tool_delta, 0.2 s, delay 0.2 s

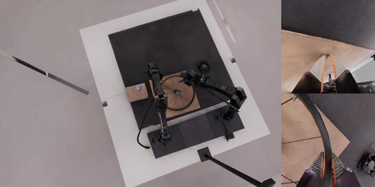R 385 1198 362, -14 92 38, 51 -26 82, 14. L 184 1282 369, 51 86 1, 63 -38 67, 14. Camera 1303, 0 98 19, 100 0 0

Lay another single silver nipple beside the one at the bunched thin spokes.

R500500500500500500496 L484520396499522504505
